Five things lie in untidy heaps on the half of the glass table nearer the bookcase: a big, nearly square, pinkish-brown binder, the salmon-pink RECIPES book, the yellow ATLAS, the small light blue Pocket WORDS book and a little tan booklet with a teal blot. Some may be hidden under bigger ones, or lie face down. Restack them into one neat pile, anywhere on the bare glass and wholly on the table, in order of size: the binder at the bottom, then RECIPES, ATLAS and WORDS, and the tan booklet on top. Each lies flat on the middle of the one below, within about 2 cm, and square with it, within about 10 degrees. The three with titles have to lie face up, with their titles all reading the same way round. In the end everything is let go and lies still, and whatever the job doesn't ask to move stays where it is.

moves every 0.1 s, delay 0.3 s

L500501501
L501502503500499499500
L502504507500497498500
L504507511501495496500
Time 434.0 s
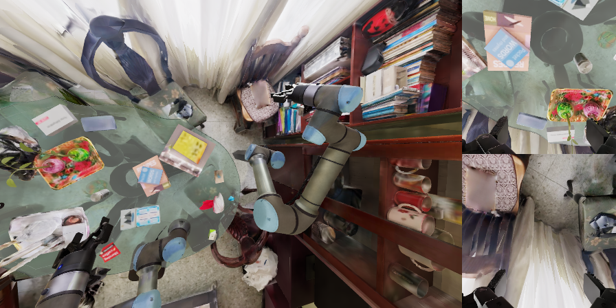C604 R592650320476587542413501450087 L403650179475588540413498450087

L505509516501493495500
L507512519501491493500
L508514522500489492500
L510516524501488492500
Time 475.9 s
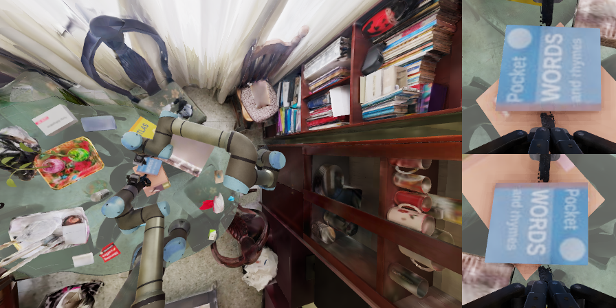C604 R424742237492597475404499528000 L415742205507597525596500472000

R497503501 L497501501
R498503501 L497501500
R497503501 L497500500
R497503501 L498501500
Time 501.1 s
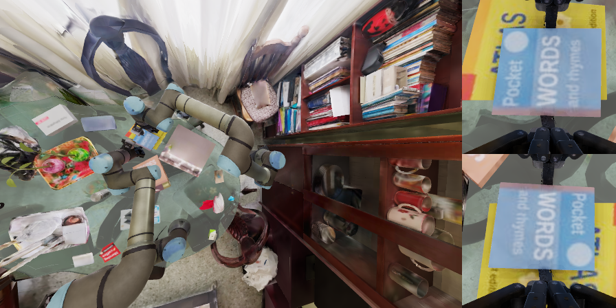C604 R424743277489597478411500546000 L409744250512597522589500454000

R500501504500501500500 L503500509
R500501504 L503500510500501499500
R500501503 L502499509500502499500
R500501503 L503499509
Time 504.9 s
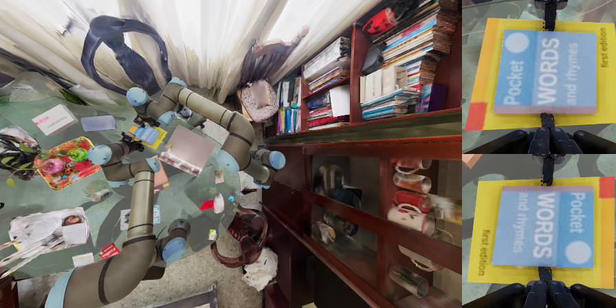C604 R426744287487597478413500550000 L408744259512597522587500450000

R506468486501505500500 L497469484500505500500
R509468468501509499500 L496468472500509500500
R511468453501512499500 L495469461499512501500
R511469453501511499500 L495470462499511501500
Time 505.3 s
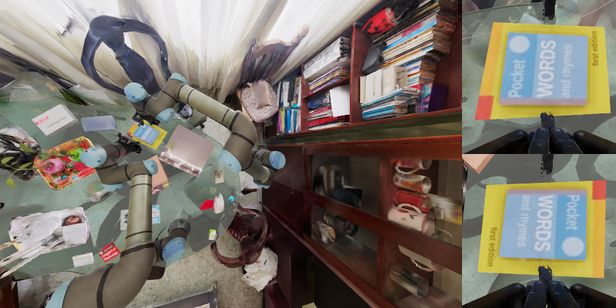C604 R427736288487597478414500550000 L408736257513597522586500450000

R512469453501511499500 L495470461499511501500
R512469453501511499500 L495470461499511501500
R511469453501512499500 L496470461499511501500
R511469453502512499500 L496470462499511501500
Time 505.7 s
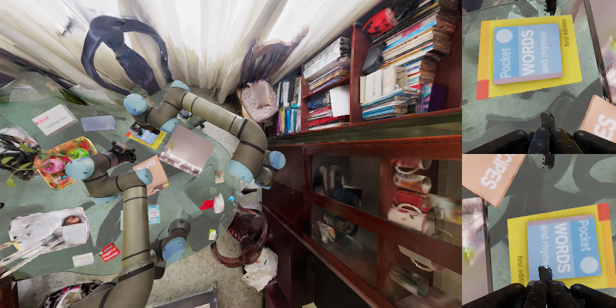C604 R431725273486597481421501562000 L406725244514597519579500438000

R511469453502512499500 L495470462499511501500
R512469454501511499500 L495470461499512501500
R508480471500507500500 L497481475499508501500
R504491487 L499492489500503500500
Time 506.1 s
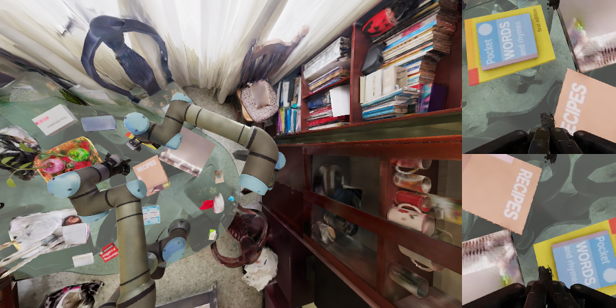C604 R435714256485598485431501573000 L404714229516597516569501428000

hold
hold
hold
hold
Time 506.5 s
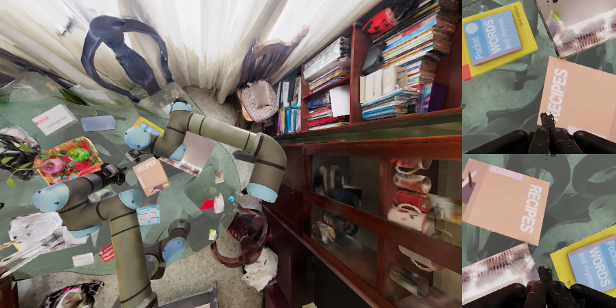C604 R437708246484598486437500578000 L403707221516598514563501422000

L499508495500502501500
L494527481499507501500
L490551460499513502500
L488566443498517502500
L492569434498519502500
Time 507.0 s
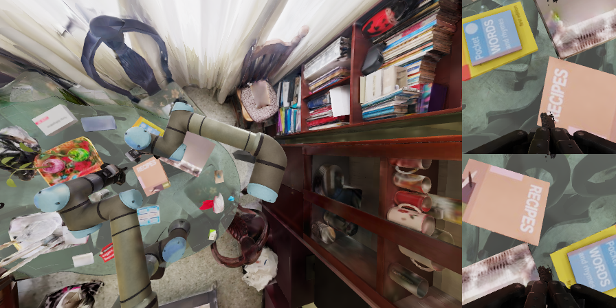C604 R437708246484598486437500578000 L403709220516598514562501422000

L496559439498517502500
L499540456499512501500
L500518479500506500500
L500504495
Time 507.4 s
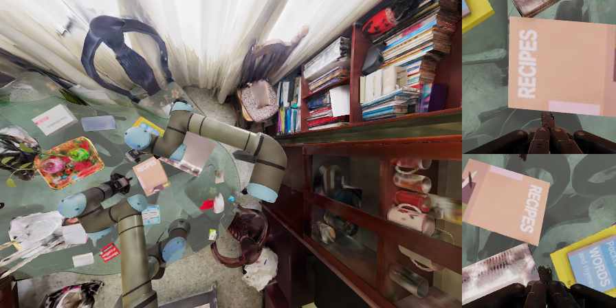C604 R437708246484598486437500578000 L399732200516598508545500411000

hold
hold
hold
R500505496500501499500
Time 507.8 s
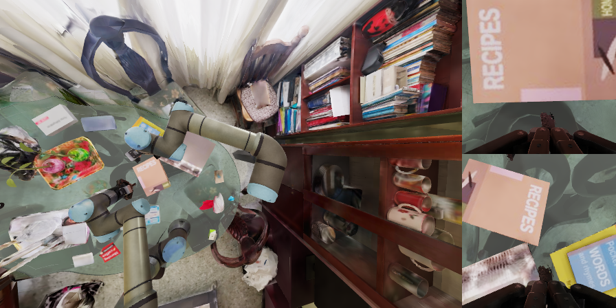C604 R437708246484598486437500578000 L399739192516598507537500407000

R501517483501504499500
R502534465501508498500
R507550448501512498500
R511557440501514498500
R517558438501515498500
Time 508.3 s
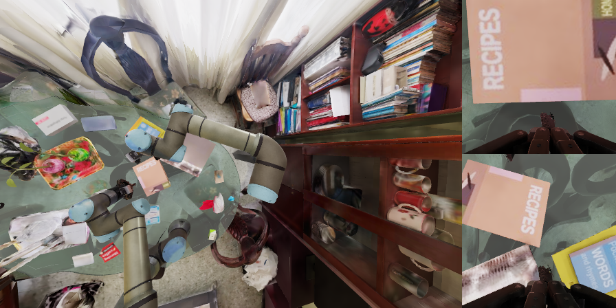C604 R437710243484598487440500580000 L399739192516598507537500407000

R519553442501514498500
R519543452501512499500
R513529469501507499500
R507515486500503500500
